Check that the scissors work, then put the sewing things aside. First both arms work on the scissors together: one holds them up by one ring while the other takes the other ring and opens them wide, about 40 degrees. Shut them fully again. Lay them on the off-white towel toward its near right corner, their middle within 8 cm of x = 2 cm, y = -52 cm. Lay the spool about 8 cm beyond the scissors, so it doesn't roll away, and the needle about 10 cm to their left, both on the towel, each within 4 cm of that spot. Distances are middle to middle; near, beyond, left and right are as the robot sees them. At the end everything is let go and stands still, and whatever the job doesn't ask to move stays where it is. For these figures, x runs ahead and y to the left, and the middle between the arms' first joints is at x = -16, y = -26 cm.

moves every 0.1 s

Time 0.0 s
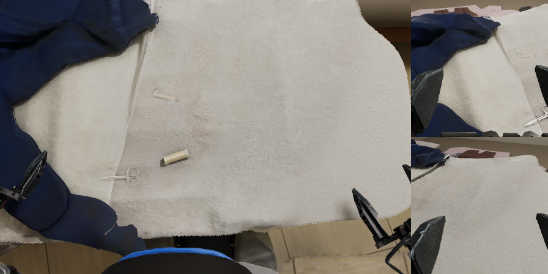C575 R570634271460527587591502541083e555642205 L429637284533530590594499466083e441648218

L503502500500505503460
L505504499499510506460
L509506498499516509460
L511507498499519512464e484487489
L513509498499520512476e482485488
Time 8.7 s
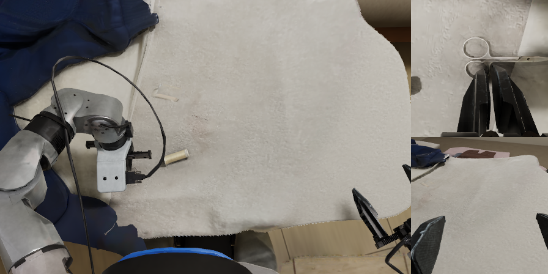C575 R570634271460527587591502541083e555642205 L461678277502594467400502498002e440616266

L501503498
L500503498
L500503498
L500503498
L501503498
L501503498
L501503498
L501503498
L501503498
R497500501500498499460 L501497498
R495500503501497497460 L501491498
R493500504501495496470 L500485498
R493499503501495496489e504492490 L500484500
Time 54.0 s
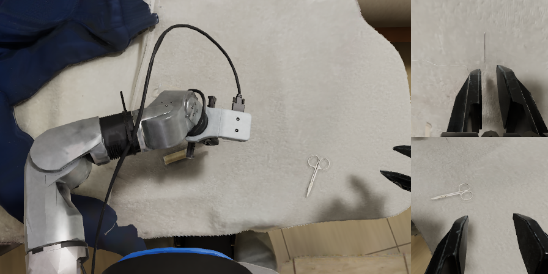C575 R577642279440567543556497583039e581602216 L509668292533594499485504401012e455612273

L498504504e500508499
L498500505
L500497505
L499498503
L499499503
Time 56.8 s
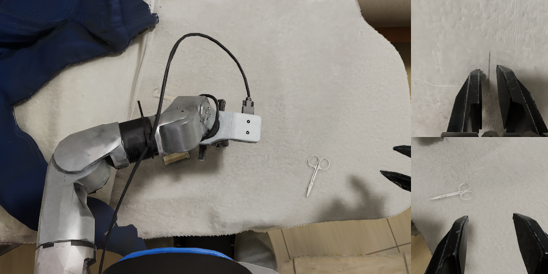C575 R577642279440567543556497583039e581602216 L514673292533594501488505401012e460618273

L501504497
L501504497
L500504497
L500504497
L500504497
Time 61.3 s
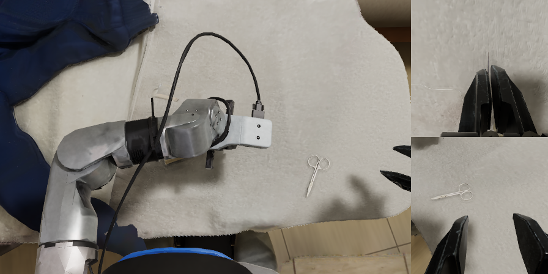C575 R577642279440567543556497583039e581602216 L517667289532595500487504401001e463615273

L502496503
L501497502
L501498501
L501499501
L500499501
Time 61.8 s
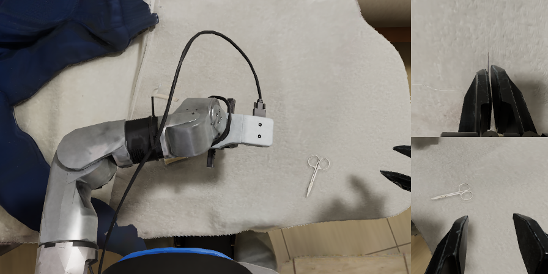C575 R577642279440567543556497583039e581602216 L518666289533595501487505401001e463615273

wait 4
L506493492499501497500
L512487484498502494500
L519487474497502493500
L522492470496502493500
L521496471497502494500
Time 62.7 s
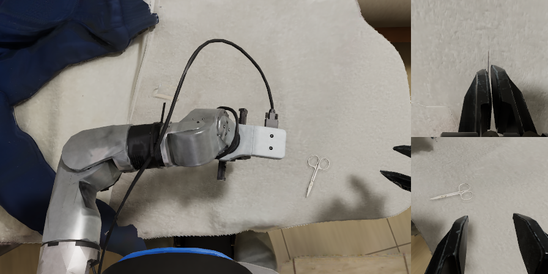C575 R577642279440567543556497583039e581602216 L524662283540592498486504401001e464616273

L515497479498502495500
L509506487498501496500
L507512490498501497500
L507515490498502497500
L505514492499501498500
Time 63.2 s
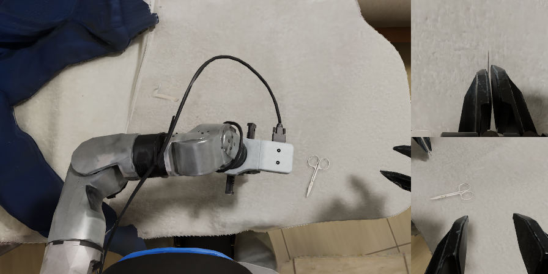C575 R577642279440567543556497583039e581602216 L528664276546589494484501401001e465621272

L504512495500501498500
L504510496
L504509496501501498500
L504509495
L504509495500501498500
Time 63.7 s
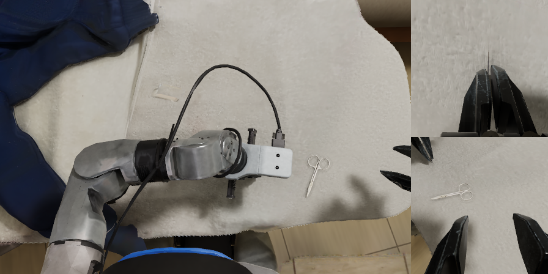C575 R577642279440567543556497583039e581602216 L530668275548588494484502401001e465624270

L503507495
L502505497
L501504498
L501503498
L500503498
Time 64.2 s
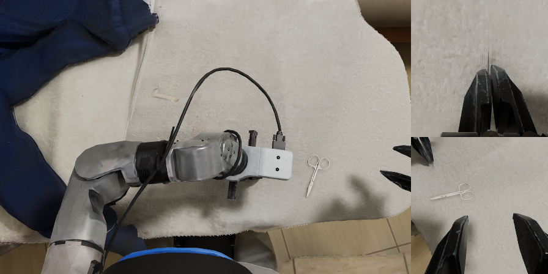C575 R577642279440567543556497583039e581602216 L530669274549587493484502401001e465625270

L500503498
L501503498
L501502498
hold
hold
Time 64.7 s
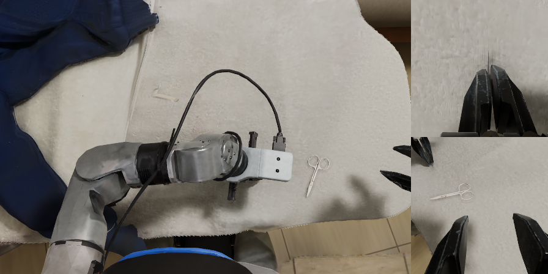C575 R577642279440567543556497583039e581602216 L530669274549587493483502401001e465626270

hold
hold
L500500500500501500540
L500500500500500500540
L500499500500500500538
L500499501500500500518
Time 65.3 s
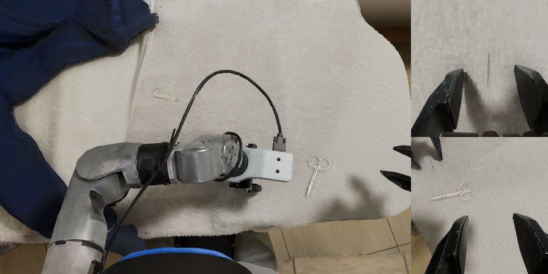C575 R577642279440567543556497583039e581602216 L531670274549587494483502401044e465626270

L500499500499500500506
hold
hold
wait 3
L498488501
L497477501
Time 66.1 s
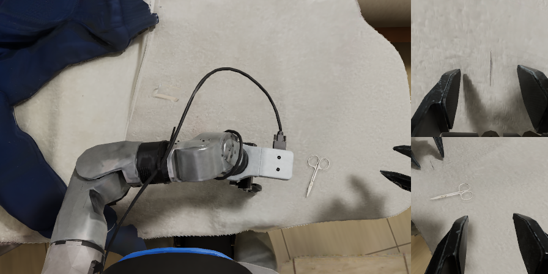C575 R577642279440567543556497583039e581602216 L531667274549587494483503401050e464625270

L481467503500496497500
L465466508500491495500
L458476510500489493500
L462488507500490492500
L465496507500490492500
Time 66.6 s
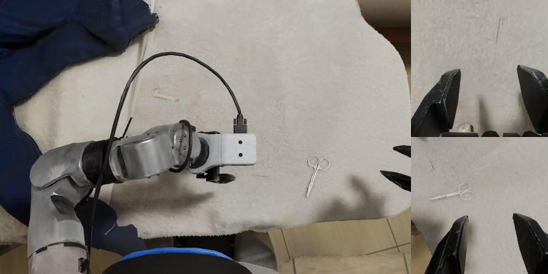C575 R577642279440567543556497583039e581602216 L516658278554584501497503400050e451624269

L468501507501491492500
L469505508501491491500
L469508509502490492500
L470508511503490492500
L473507511503491493500
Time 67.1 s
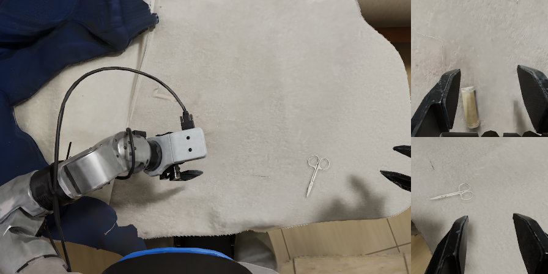C575 R577642279440567543556497583039e581602216 L501662281562578511514502401050e433627256

L477506510503493494500
L482505509503494495500
L485504507502495496500
L488506505501497498500
L491508504501498499500
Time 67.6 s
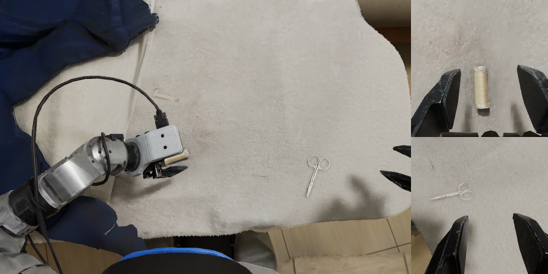C575 R577642279440567543556497583039e581602216 L493664285566572519524503403050e427627247

L492509503
L492510501500498500500
L492510500
L493510500
L493510500500499501500
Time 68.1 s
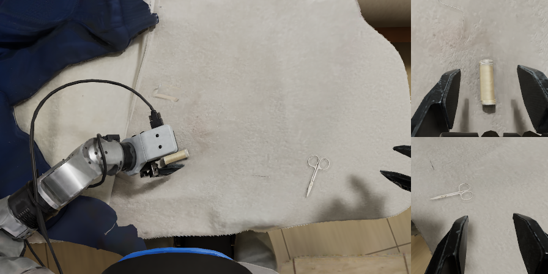C575 R577642279440567543556497583039e581602216 L491667286567571520526504403050e427628245

L494508499
L495506498
L496504498
L496504498
L496504498
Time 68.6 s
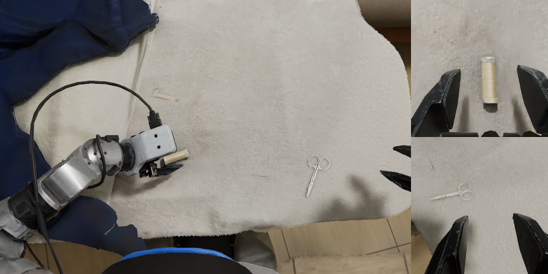C575 R577642279440567543556497583039e581602216 L490668286567571521526504404050e426628245

L496504498
L498503498
L499502499
hold
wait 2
L501505500
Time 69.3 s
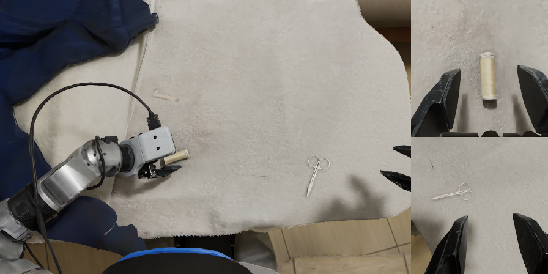C575 R577642279440567543556497583039e581602216 L489669285566572521526504404050e426628244

L501510500
L502512500
L503507500
L503505500
L502506499
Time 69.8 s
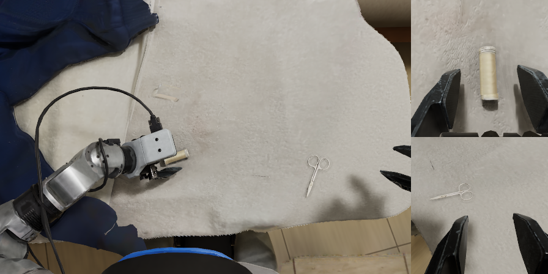C575 R577642279440567543556497583039e581602216 L489673285566573520526503403050e427629244

L502508500
L502508500
L502507500
L502504499
L503502500
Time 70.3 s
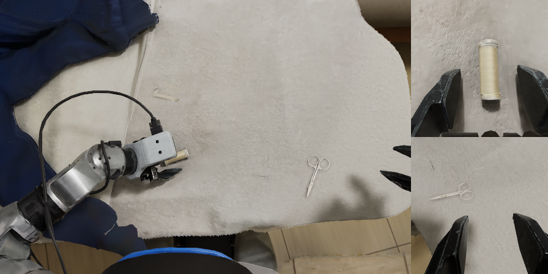C575 R577642279440567543556497583039e581602216 L489676285566573520526504404050e428631243

L503500500
L503500499
L502499499
L503499499
L502499499
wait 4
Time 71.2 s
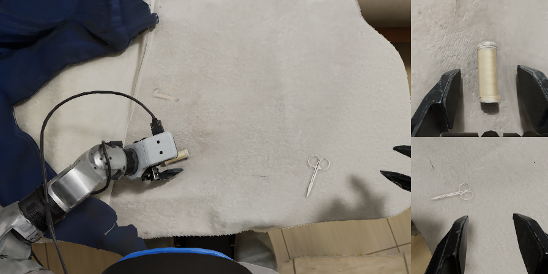C575 R577642279440567543556497583039e581602216 L490676285566572520526504403050e428631243

L501500500500500499464
L501500500500500499464
L500500501500500500478
L499500501499499500495
L499500501499499500495
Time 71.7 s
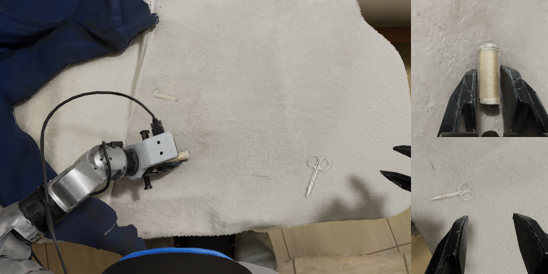C575 R577642279440567543556497583039e581602216 L490676285567572520526503403019e428631243

hold
L499500501500500500506
hold
hold
hold
L503488501
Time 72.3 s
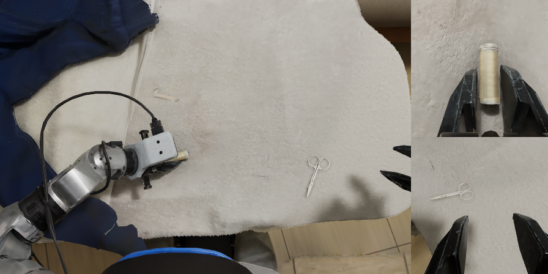C575 R577642279440567543556497583039e581602216 L490676285566572520526503403019e428631244

L506477501
L524467501500501499500
L540464502499502498500
L549466502499503498500
L548469500498504498500
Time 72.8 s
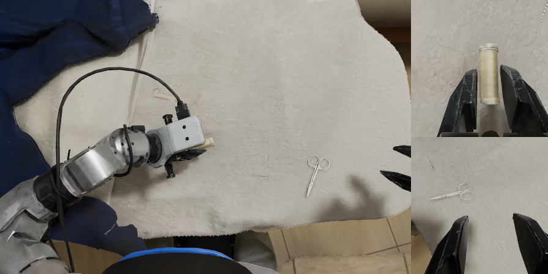C575 R577642279440567543556497583039e581602216 L505660288569569520523505403019e435630254

L543479501498503499500
L538486502498502499500e537504521
L535491504498502499500
L535494506
L536497509501501499500
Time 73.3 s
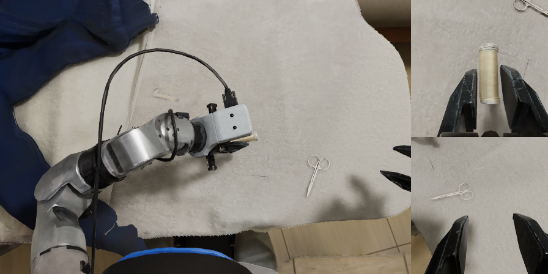C575 R577642279440567543556497583039e581602216 L524653289573567514517502402019e451631264

L538502507501502499500
L539504508501502499500
L539506508502502499500
L539507507501503499500
L525505506
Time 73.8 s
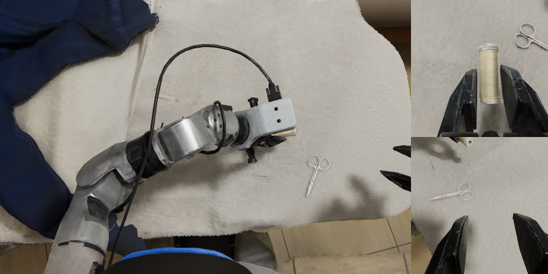C575 R577642279440567543556497583039e581602216 L539655292575565511514501401019e465630268

L524506506502502499500
L527507504502502499500
L530507504502502498500
L524506505502502499500
L516505505
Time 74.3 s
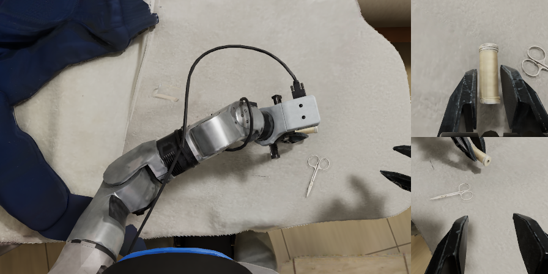C575 R577642279440567543556497583039e581602216 L551658294577564510512501401019e475628267

L510507502
L505509500
L504509499502502499500
L504509498502503499500
L504508497502503500500
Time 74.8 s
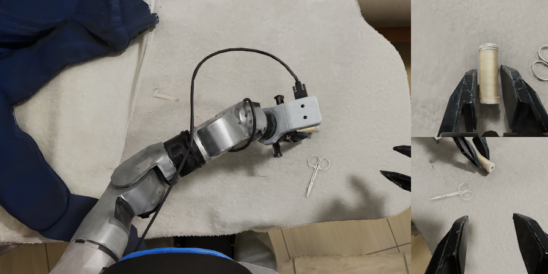C575 R577642279440567543556497583039e581602216 L552662295577563510512502401019e478628266

L505508497
L504508497
L504507497
L503504497
L503501496
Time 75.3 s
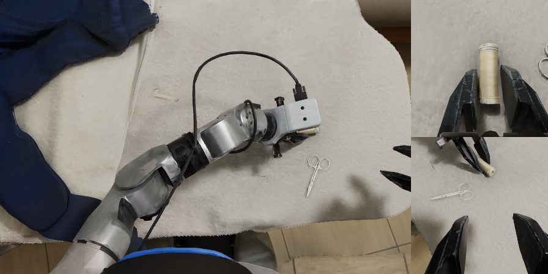C575 R577642279440567543556497583039e581602216 L553664296577563510512502401019e479629266

L503500496
L503500496
L502500496
L502500497
L501500498
